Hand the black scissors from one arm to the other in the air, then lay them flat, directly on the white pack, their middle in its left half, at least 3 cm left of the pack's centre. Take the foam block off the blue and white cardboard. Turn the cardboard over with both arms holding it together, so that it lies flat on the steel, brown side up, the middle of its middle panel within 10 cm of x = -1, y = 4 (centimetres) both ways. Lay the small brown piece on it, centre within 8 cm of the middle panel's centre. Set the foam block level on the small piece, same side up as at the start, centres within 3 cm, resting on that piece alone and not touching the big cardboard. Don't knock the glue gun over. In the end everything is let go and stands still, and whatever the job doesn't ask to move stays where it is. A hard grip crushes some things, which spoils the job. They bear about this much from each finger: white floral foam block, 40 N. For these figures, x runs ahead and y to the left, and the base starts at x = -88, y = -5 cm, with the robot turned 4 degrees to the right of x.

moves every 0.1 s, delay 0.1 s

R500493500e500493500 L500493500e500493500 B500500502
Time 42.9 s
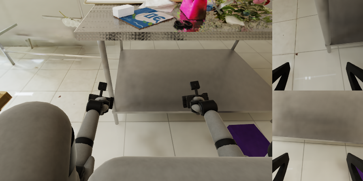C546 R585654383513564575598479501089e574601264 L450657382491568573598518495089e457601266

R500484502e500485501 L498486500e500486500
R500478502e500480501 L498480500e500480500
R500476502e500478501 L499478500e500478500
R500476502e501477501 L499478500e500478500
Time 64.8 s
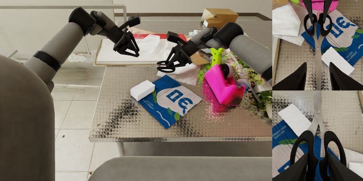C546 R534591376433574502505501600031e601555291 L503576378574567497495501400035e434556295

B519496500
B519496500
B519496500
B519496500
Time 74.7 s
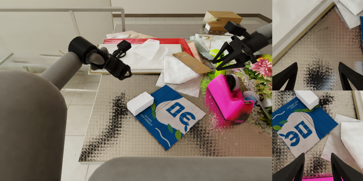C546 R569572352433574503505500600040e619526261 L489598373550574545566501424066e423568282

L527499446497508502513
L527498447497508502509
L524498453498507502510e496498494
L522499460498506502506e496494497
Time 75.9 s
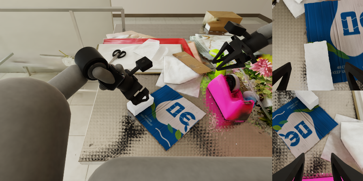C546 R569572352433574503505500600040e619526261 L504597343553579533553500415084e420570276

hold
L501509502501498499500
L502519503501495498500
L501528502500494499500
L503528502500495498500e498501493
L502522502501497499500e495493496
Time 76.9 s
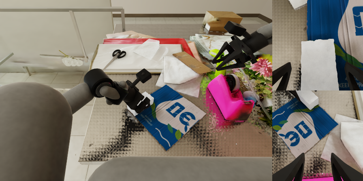C546 R569572352433574503505500600040e619526261 L505611345552576539559500420084e420573273

L498505498500501500495e497493500
L497501500500500501492
L498499502500500501492
L500499500500500500492
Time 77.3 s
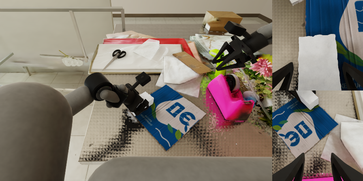C546 R569572352433574503505500600040e619526261 L505614344553576538559499419078e419572272

L500498500500500500492
L500499500500500500492
L499499501500500500492
L500499500500500500492
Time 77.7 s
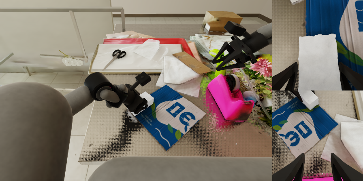C546 R569572352433574503505500600040e619526261 L505614344552576538559499419062e419572272

L500499500500500500492
L500499500500500500492
L500499500500500500492
L500499500500500500492
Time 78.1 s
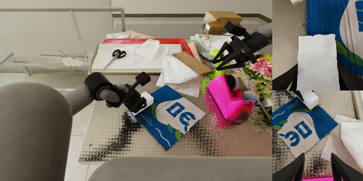C546 R569572352433574503505500600040e619526261 L505614344552576538559499419052e419572272

L500499500500500500492
L500499500500500500492
L500499500500500500495
L500499500500500500495
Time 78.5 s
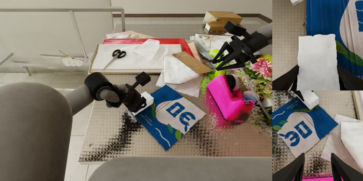C546 R569572352433574503505500600040e619526261 L505614344552576538559499419049e419572272

L500499500500500500506
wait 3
L500487505
L501475510
L504468524
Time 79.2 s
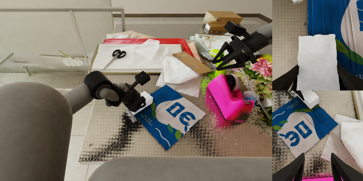C546 R569572352433574503505500600040e619526261 L504612345552577537559499420049e420572274

L506469533501499499500
L505479546500497500500
L508485553501496499500e523488535
L509491560501496499500e527487536
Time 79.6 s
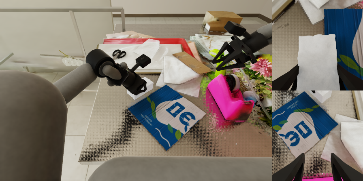C546 R569572352433574503505500600040e619526261 L505603360550577539562499422049e425569284

L510493563501496499500
L511493565502496499500
L513493563502497499500
L513494562501497500500
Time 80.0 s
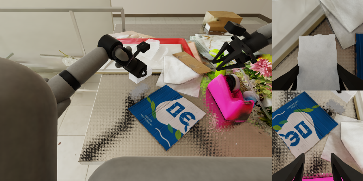C546 R569572352433574503505500600040e619526261 L506603385547577542568499426049e438563297

L512493563501496500500
L515494557502497499500
L516495552502498499500
L513500537
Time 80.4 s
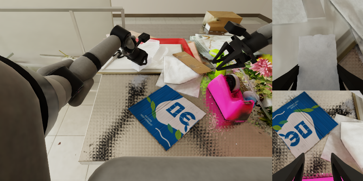C546 R569572352433574503505500600040e619526261 L508604409544577546573499431049e456554309

L513504524501500499500
L513509511
L509517501
L505516499
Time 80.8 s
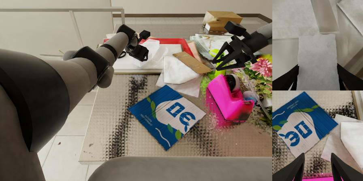C546 R569572352433574503505500600040e619526261 L510606419544576548574500432049e471547313

L502516498
L502509499500500500532
L503502500500501500532
L504498500500501500521
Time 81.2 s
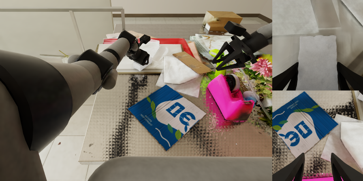C546 R569572352433574503505500600040e619526261 L510611419544576547574500432067e473548313

L503499500
L503499500
L503500500
L502499500
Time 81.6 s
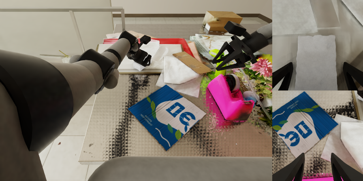C546 R569572352433574503505500600040e619526261 L511612418544577547573499432079e474548314

hold
hold
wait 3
L500486499
L501473498
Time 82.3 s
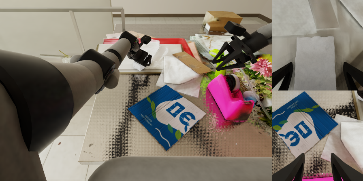C546 R569572352433574503505500600040e619526261 L512612418545577546573499431079e473548313

L500466490501502501500
L500468481502504502500
L504487461500506502500
L504503449499508502500
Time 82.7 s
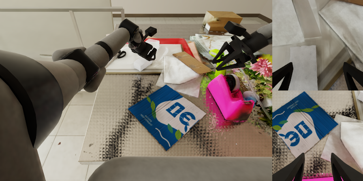C546 R569572352433574503505500600040e619526261 L517598411548575545568501427079e462548311

L507515439497510502500
L508514439498510502500
L511511438499510502496
L514510437499511501500e475517481
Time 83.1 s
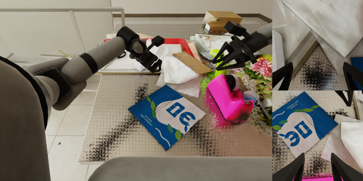C546 R569572352433574503505500600040e619526261 L523601388553576537556501417079e447555305

L514511438498511502495e479515482
L513512438498511502500
L514510439499511502500
L515508439499511502500
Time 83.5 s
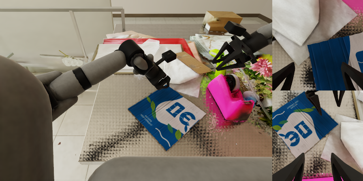C546 R569572352433574503505500600040e619526261 L530604362558577527541501409073e439560299

L512508447499509502500
L511507454499508501500
L504504476499503501500
L499503492
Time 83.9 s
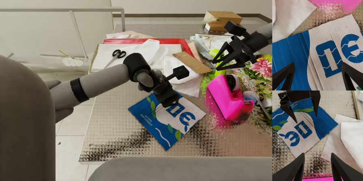C546 R569572352433574503505500600040e619526261 L537606342560578518528500404073e436562295

L496501502
L497500502
L497500502
L497500502
L497500501
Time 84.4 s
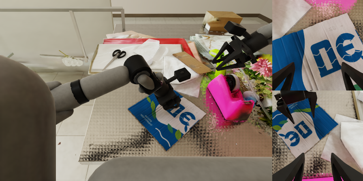C546 R569572352433574503505500600040e619526261 L537606341560578518528500404073e436562295

L498500501
hold
hold
hold
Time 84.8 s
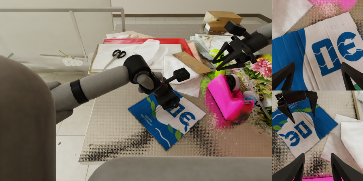C546 R569572352433574503505500600040e619526261 L536607341559579518529500404073e435563295

hold
L500509500
L500518500
L501524499
L501525498
L502519498
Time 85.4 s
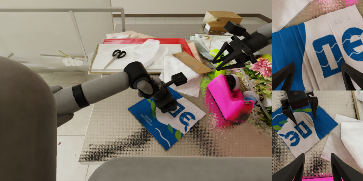C546 R569572352433574503505500600040e619526261 L535614342559579519530500405073e436564294

L502514497
L499507499
L494505499
L483504500
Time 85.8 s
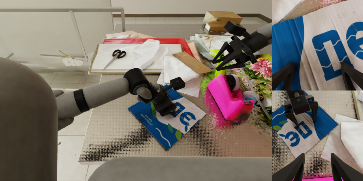C546 R569572352433574503505500600040e619526261 L535618342560578519530500404073e435565293

L472504501
L461504503
L455505504
L452505505
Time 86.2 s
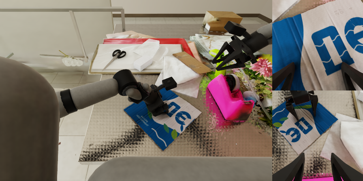C546 R569572352433574503505500600040e619526261 L527618342561577518528499404073e428561289

L452505505
L453504504
L453503504
L453504503
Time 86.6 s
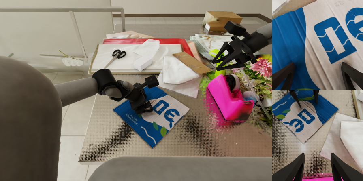C546 R569572352433574503505500600040e619526261 L511618345561577518529500404073e419553282

L452504503e483483480
L453505503e485484480
L455505501499499502500
L456504500
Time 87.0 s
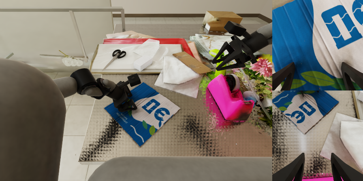C546 R569572352433574503505500600040e619526261 L494618347561577519529501404073e413547275

L454505502
L453505502
L454505501
L455505500
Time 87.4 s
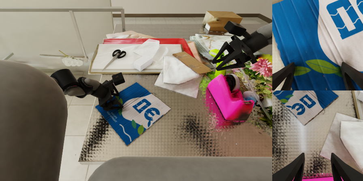C546 R569572352433574503505500600040e619526261 L479618349561577519529501404073e410540270

L455505501499498502500
L463504499
L469503498
L482496497
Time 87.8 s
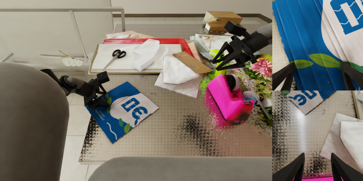C546 R569572352433574503505500600040e619526261 L464618351559578521531502405073e408536267

L489490497
L492478496
L492469496
L485463494500501500509
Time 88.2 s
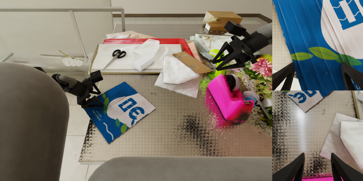C546 R569572352433574503505500600040e619526261 L459614350559579519532500405073e408531265

L477463492500501500509
L473468491500501500514
L475472492501501501510
L486484495500501500506
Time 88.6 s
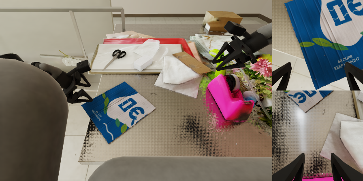C546 R569572352433574503505500600040e619526261 L450602347559579519532500405086e408521259

L495493497
L502498499
L504498498
L504498498
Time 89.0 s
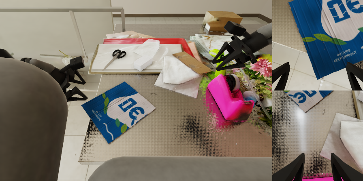C546 R569572352433574503505500600040e619526261 L447599347558579520532500405089e408518257

L503499498
L502499499
L502499499
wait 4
L501499502501501501500e500500501
L503500506503502501500e499503503
L507501513507504501500e498509506
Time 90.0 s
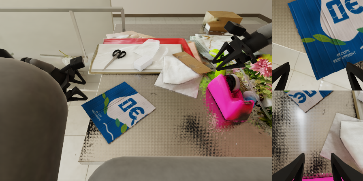C546 R569572352433574503505500600040e619526261 L447598347559579519531500405089e408518257

L510502520511506501500e497515508
L514506522513507501500e496521510
L518507524516507500500e496526511
L521505526518508499500e496531510
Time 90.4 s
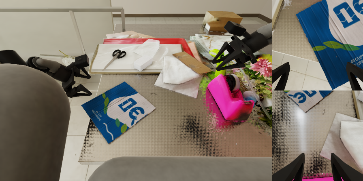C546 R569572352433574503505500600040e619526261 L451598355559576527523516404089e407525261

L522504526520508498500e496536508
L522502525523508498500e497541505
L520501521524507497500e498544501
L517500515524506496500e500547496
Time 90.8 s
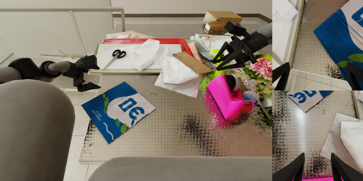C546 R569572352433574503505500600040e619526261 L459597366565564542512546412089e406538263

L511499510525504496500e502548490
L504499504525502497500e504549484
L498501496524501497500e506548478
L491503489523500498500e509546473
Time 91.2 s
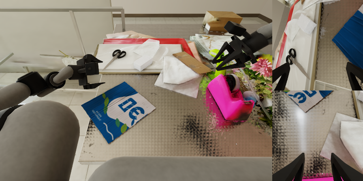C546 R569572352433574503505500600040e619526261 L461594371569543558510575434089e407557259

L485506481521499500500e511543467
L481508474520498501500e513538463
L478511467518498503500e515533459
L476516462514497505500e517528457
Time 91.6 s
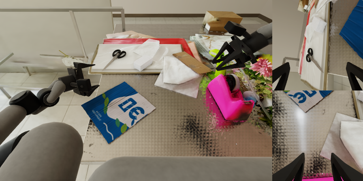C546 R569572352433574503505500600040e619526261 L454594364568523569508592461089e411572246

L474517458512496506500e518522456
L476519455509497507500e518516456
L477520454507498508500e518511459
L480518455505498508500e518507462
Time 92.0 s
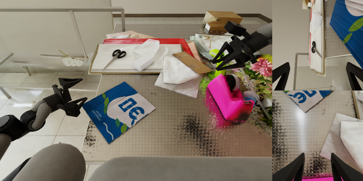C546 R569572352433574503505500600040e619526261 L444600348564518575499597477089e417581230

L483517458503499508500e517504466
L486515462501499507500e515501471
L489511469500499506500e512499476
L492508477500499504500e509498482
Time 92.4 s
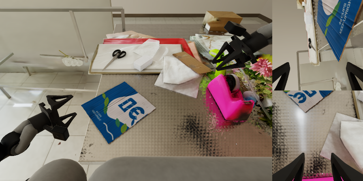C546 R569572352433574503505500600040e619526261 L437605332560522577488597481089e422582218

L496505486e505498490
L498501494e503499495
L499499498
hold
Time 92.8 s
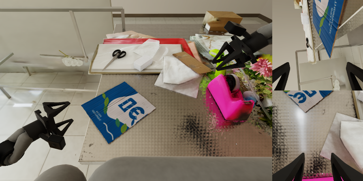C546 R569572352433574503505500600040e619526261 L435607328560524577486597480089e424582214

hold
hold
L506502508
L513504517
L520506526
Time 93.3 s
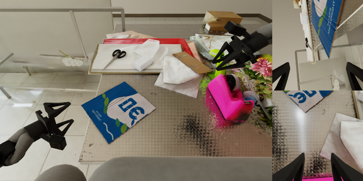C546 R569572352433574503505500600040e619526261 L436609329559524577487597480089e424583215

L521504530e505518522
L521504528e508520522
L517501526
L511500521
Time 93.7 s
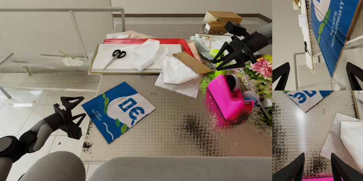C546 R569572352433574503505500600040e619526261 L445612339560524576487597480089e425588222

L509502516
L504500509500500501460
L501500504500500501460e504504503
L500500502500500501460e504503501
